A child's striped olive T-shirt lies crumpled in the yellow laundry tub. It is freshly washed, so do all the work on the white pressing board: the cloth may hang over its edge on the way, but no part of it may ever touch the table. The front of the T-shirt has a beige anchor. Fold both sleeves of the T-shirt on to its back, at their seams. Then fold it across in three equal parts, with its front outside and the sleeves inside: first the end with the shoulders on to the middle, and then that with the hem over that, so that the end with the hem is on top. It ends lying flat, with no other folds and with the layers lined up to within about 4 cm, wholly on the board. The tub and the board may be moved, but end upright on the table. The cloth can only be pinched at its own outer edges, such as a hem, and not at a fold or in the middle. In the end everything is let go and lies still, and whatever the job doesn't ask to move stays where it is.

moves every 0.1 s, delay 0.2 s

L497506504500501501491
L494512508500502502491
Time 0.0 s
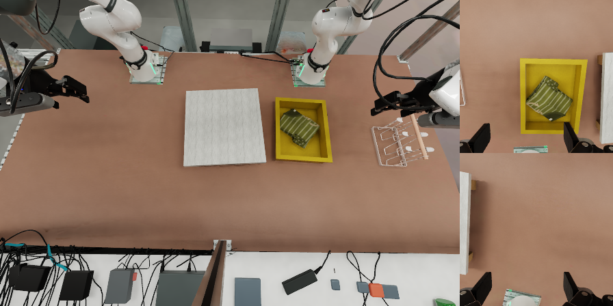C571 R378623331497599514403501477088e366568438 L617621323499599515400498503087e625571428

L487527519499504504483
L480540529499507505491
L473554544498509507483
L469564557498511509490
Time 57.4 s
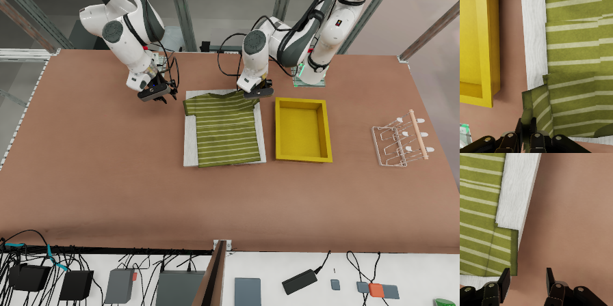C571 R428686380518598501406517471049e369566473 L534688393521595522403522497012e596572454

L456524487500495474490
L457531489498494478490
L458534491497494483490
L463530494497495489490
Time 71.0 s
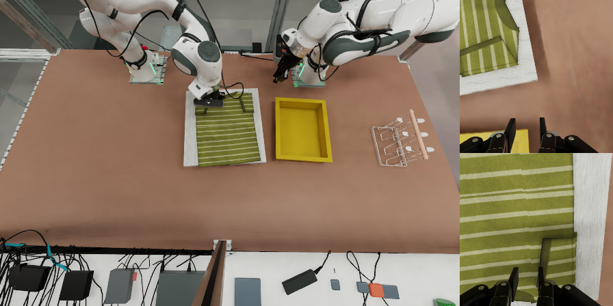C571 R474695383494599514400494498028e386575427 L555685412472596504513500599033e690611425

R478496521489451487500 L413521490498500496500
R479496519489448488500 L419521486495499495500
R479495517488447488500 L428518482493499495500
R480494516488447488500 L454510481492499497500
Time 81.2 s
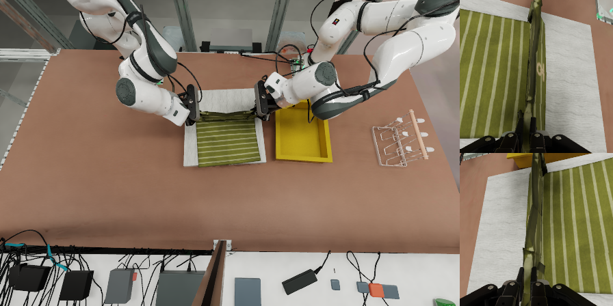C571 R466679356539585536509536407012e380575425 L526681359453586521488470595011e663609398

R517529463518502503490 L490527474524497506490
R516528465516503504490 L491527476523496505490
R515521470512503504490 L492521481519496504490
R515514476509502504490 L492516486516496503490
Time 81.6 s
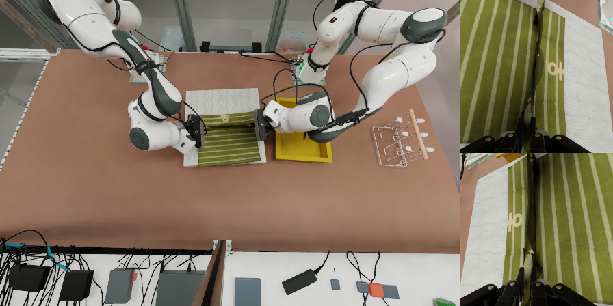C571 R468694345538577551504554416012e384592404 L526694350452581535483453586011e658620390

R514500485505500502490 L492505494512498504490
R512494490 L495502499508500503490
R510492495498497501519 L497501504506501503519
R509491499497497501519 L498500506506502504519
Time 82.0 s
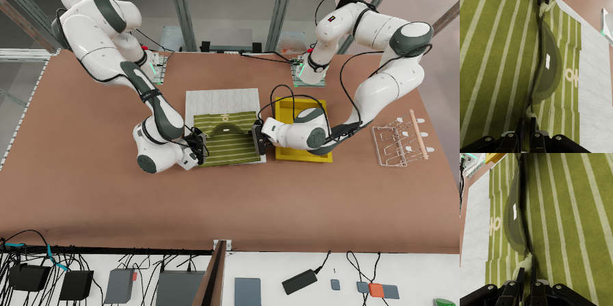C571 R470701339539572558498564423012e387606394 L524700344451577541478444580011e653626386

R508491500497496501519 L498500506505502504519
R509490501498497500509 L497498506505502505511
R507489501 L495494505504501505500
R502490501 L494493504504501505500
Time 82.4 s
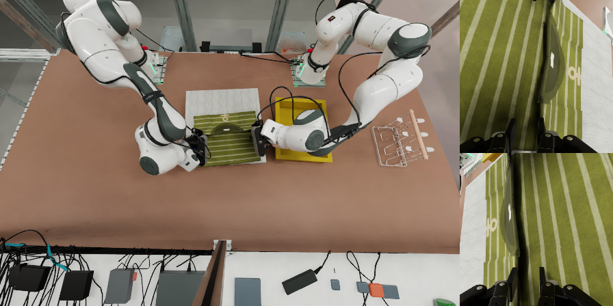C571 R471702338537573558498563422031e388608393 L525701344452577542477443579030e652627385

R498493501 L495493503503501504500
R496496501 L497494502501501503500
R497497501 L499496500
R499497502 L500498500
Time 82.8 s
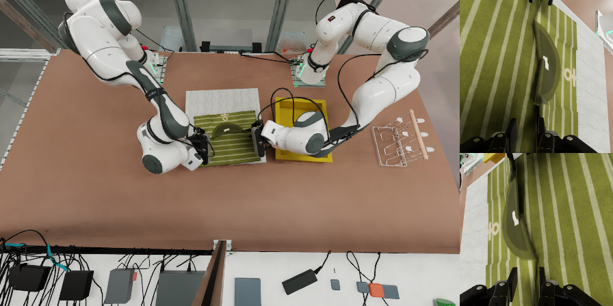C571 R473700337536574557499562421031e390608394 L524701345449574545480439577030e653629385

R500497502 L502499500
R501492498499500499500 L502495495
R502488493 L503490491498501498500
R501482480492498500500 L505485477492503496500
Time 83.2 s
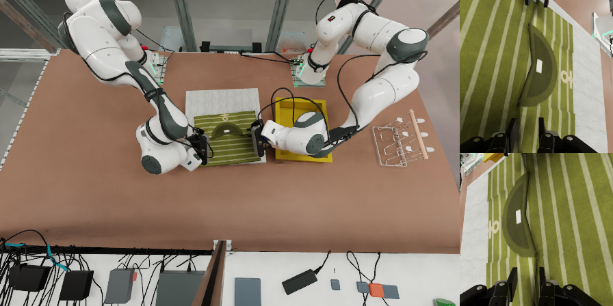C571 R472700337535574558499562421031e390608394 L523700345448573545481439577030e653630384

R499479468485497502500 L507482464485505493500
R494483454475495505500 L511486448475508487500
R491488444466493507500 L516490435466510481500
R490494440461491509500 L519493429461512478500
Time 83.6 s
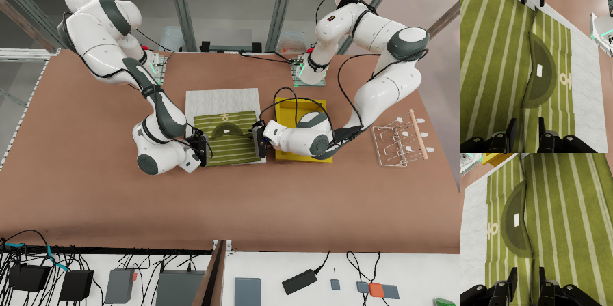C571 R472696331535578552500556417031e390607394 L524695339449575543483443580030e651628384

R488497441459490510500 L521494427458512477500
R488500452465491509500 L522497435462511479500
R487501462470492508500 L521498442467509481500
R489501479481494506500 L516499459477506487500
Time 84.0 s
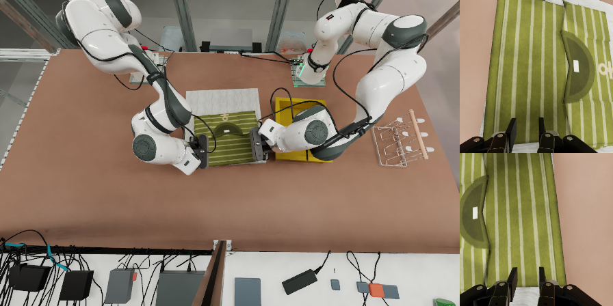C571 R470693312527594522503522402031e392603398 L527693322466592520487475596030e643620385

R491501491489496504500 L512501473485503492500
R493500498494497502500 L508501482491501495500
R495500500495498502500 L507502486493500496500
R496499500496498502500 L506501487493500497500
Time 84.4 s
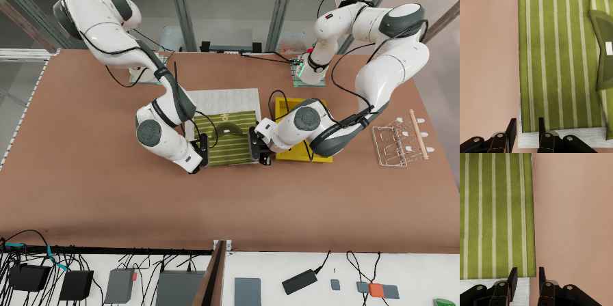C571 R468693305522597506506504400031e393599401 L531692313477597504492494599030e638614386

R497499501497498502500 L504500487493500497500
R498499502497498501500 L503499491495500497500
R499499502 L503499495497500497500
L502499498
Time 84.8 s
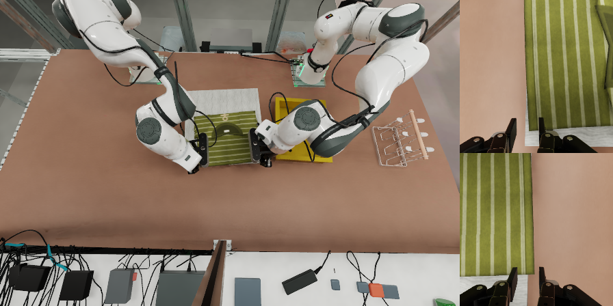C571 R467693304521598504508502400031e393598402 L532693310478598501492497600030e638613386

hold
hold
hold
R501501498 L499502501
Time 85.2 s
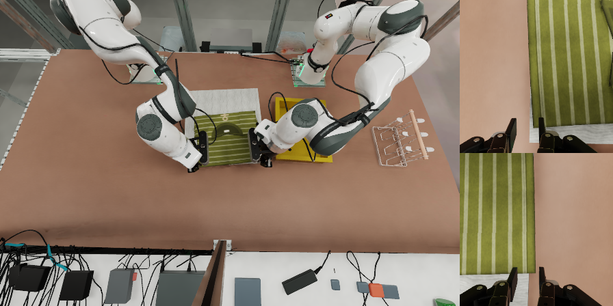C571 R467693305521598502509500400031e393596403 L532692309481598498492500600030e637611387

R501501498 L499502501
R501501498 L498501501
R501501498 L498501501
R501501498 L498500501
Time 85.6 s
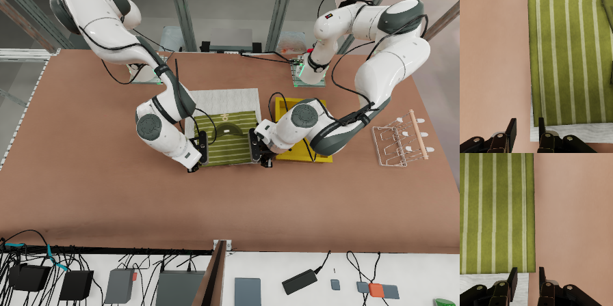C571 R466693305521598502509500400031e393596403 L533692309481598498492501600030e636611387

R501501498 L498500501
R506507499501500500513 L494507503500498501514
R511513499501499500513 L491513504501497502514
R517524499501498500513 L487524507501495502513
R522533499 L485534508501495501500
R521536497 L487537508500496501500
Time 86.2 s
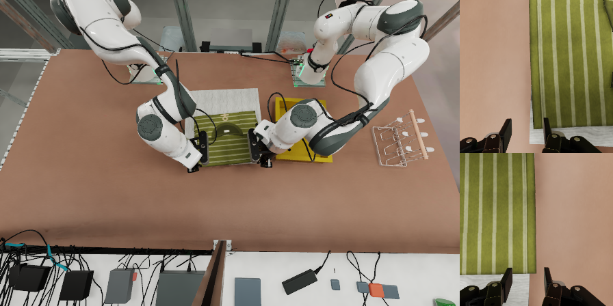C571 R467694306520598503509501400043e393597403 L531693309481598498490500599043e636612387

R517536495 L490536507
R511529494 L494528505
R507521493 L498520503
R505511494 L500511501
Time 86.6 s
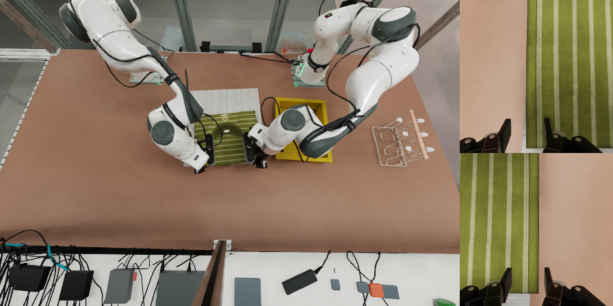C571 R471704307520598503511501401044e396601401 L528704311480598497486500599044e634615385

R505504495 L500505501
R505501495 L500502501
R504500496
R504501496500500500460 L500501502500499500460
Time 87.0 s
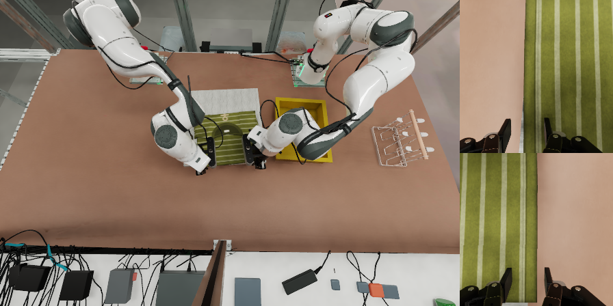C571 R472708306520598503511501401044e397604400 L528707311480598497486500599044e634617384

R504502497500499500460 L500501502500499500460
R503502499500500500460 L500501502500500500460
R503502500501500500474 L500501502500500500472
R502501502501500500488 L500501501500500500487
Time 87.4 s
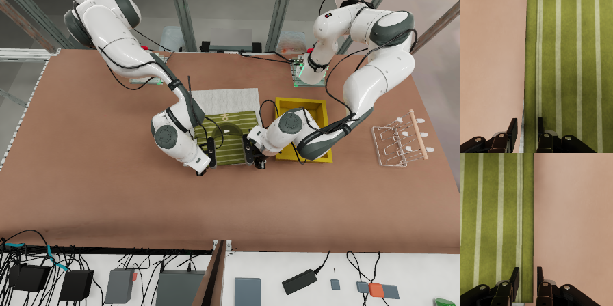C571 R472708305520598502511500401019e397604399 L528707311480598497485500599020e634617384

R501501502501500500488 L500500501500500501488
R500501502501500500488 L501500500500500501488
R499501502 L501500500500500500488
R499501502
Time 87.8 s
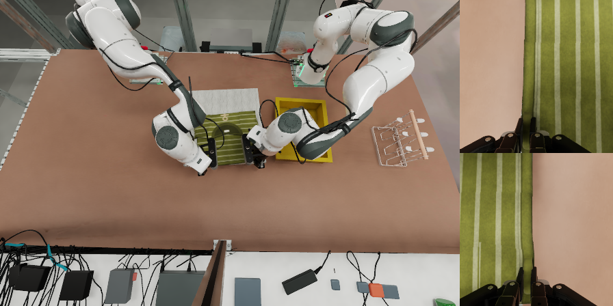C571 R473708305520598503511500401012e397605399 L527708312480598497486500599011e634617384

R499501502
R499501501
hold
hold
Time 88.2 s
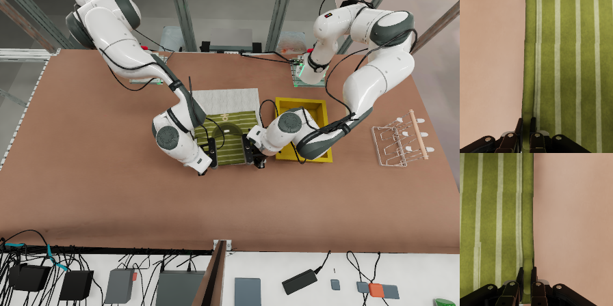C571 R473708305520598503511501401012e397605399 L527708311480598497486500599011e634617384

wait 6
R498496502 L500495502
R498491503 L500490503
R497478506 L501478506501500501490
R496466509 L503468509
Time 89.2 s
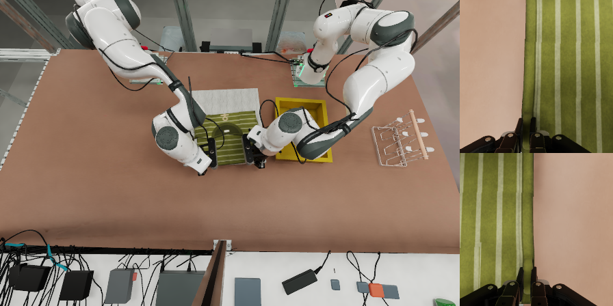C571 R473708305520598503511501401012e397605399 L527707312480598497486500599011e635617384

R495449515 L505456514501500501490
R495437520 L506448520
R495432528 L505445527500501500490
R494433535498500500490 L505445533
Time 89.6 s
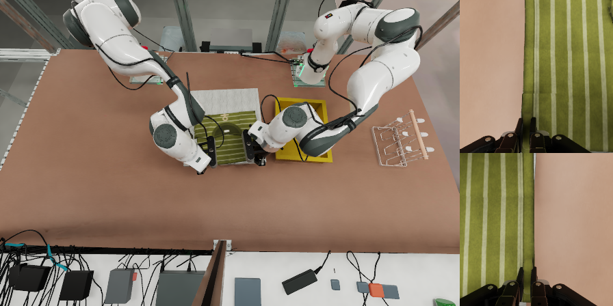C571 R473702306520598504511502401012e396602400 L526699313477597496486500599011e637615385

R492437541496500500490 L505448539498501497490
R490442546495500500490 L505452542497500496490
R488449551492501499490 L505459546494500496490
R488454554489501499490 L506464549491499496490
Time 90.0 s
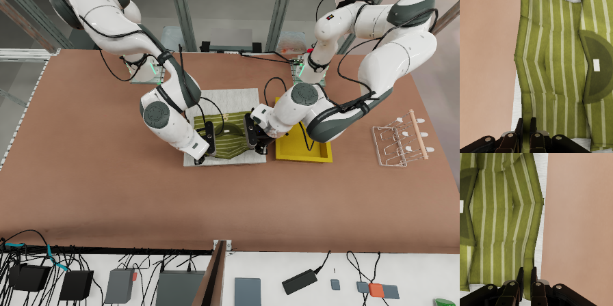C571 R473685313521598503512500401012e393592408 L525682320474596495488502599011e642608390

R487463558484501499490 L506473553488499495490
R485469563481501499490 L505480554484499495490
R484479566480501498490 L506492553481499494490
R482487569479501498490 L505500552479499494490
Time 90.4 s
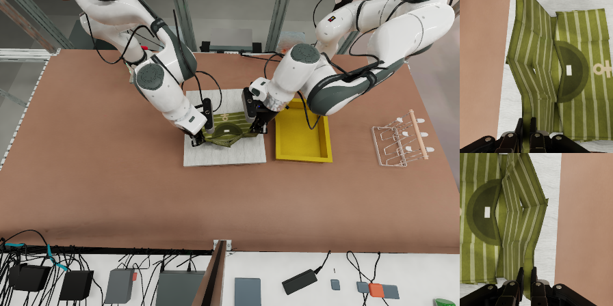C571 R472673325522597494512491401012e387579422 L523670335475596487488510599011e646597398

R480497568480501497490 L505510550479499494490
R480504566481501497490 L504517548480499495490
R481512561482501497490 L503525543482499495490
R483518556484501496490 L502531538483499495490
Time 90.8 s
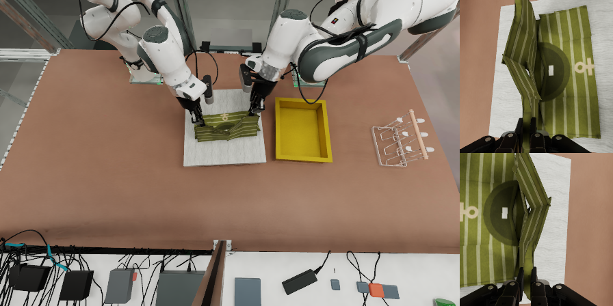C571 R471672342523594475512472405012e381569439 L522669353477593470489528595011e648587409

R485525550486501496490 L501537531485498496490e461465541
R487530544488501496490 L499540526487498496490e452466540
R488526532491501496490 L498535516489498497490
R490519522494501496490 L498528506491498497490
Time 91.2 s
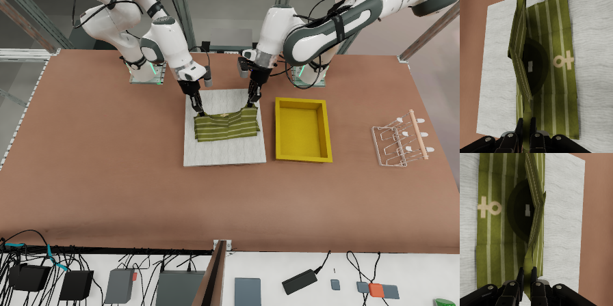C571 R468681358523589461512457410012e377567448 L522679369479588457491542591011e645579418

R493514514496501496490 L495522500493498498490
R497512511497501496490 L493518498494499498490
R500516512499501496490 L491519498495499499490
R501521513500500496490 L491520499496499499490
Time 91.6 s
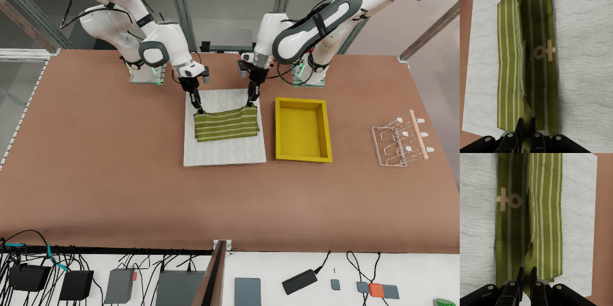C571 R465690366524586454512451414012e377567448 L523689375481586452492547588011e635574424

R502515509501500497490 L491513496496499500490
R503507505502500497490 L492504492496499500490
R504501501502500497519 L494500491497498500519
R502501502502500498519 L496499491498498500519
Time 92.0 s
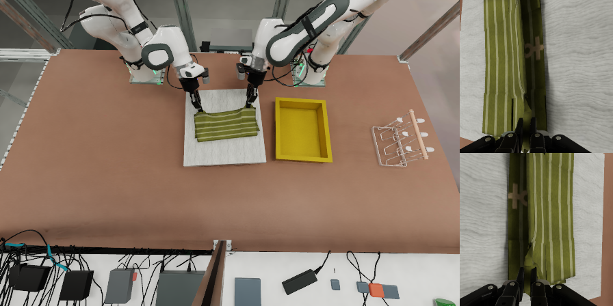C571 R465695369524585453511449415012e378567445 L522695378482585451493549587011e629573425

R502501502502500498519 L496499491498498500519
R502500502501500498509 L496498491498498500511
R502498501 L495496491497498500500
R501497500 L494493492497499500500
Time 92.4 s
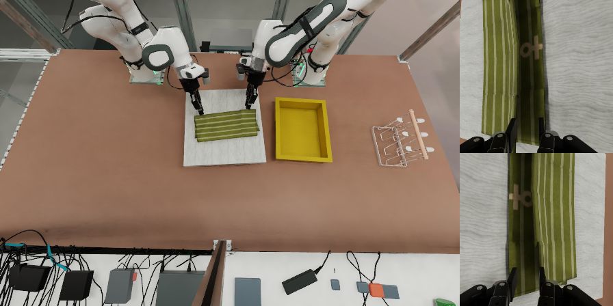C571 R465696369525585454511450414031e378567445 L522696378482585451493549587030e627572426

R501497499 L494493493
R500497499 L496495496
R500497499
R500498499 L501501501
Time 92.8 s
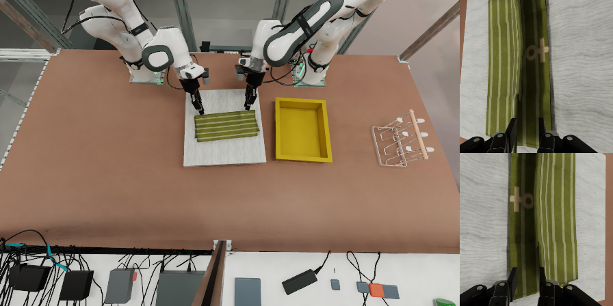C571 R465696370526585454510451414031e378568444 L520695376482584448492551586030e625571428

R500498499 L502502502
R497491502500500500500 L503496505503500500500
R495485505501500500500 L505489508503500500500
R489478506504500501500 L510482508505500501500
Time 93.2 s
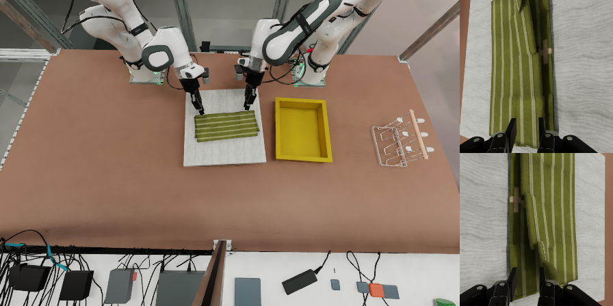C571 R466696370526585454510450414031e378567445 L520695375483583448492552585030e624571430

R481474508505499502500 L517478508508501500500
R475471511506499502500 L522476509510501500500
R471470513507499502500 L524473509513501502500
R454459511514499503500 L539460510520501504500
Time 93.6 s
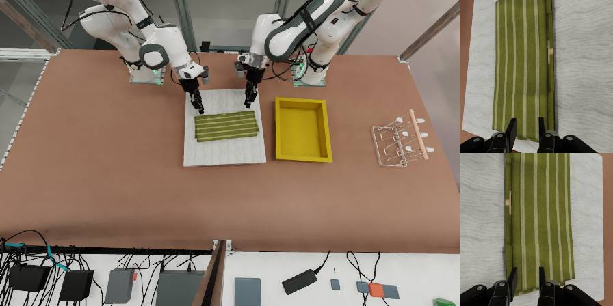C571 R465692369526587459509455411031e376567448 L521691376484584449490550586030e628571430

R439450510522499504500 L554448510527501505500e622550472
R431443509528498504500e438498537 L566439508532501506500e631562479
R431438509531497502500 L571433506534501509500
R445445510528497500500 L564438506530502510500
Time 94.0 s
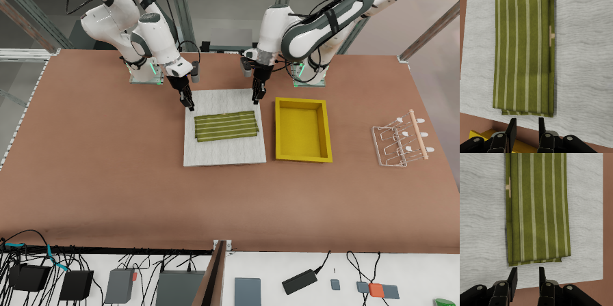C571 R453681367522593471509468406031e367565458 L532683377489592463487535593030e646576426

R459457510525497499500 L553445506525502510500
R482477511518496498500 L533462507516503508500
R498492511512496498500 L518475507508503505500
R507501512507496497500 L508485506502504502500
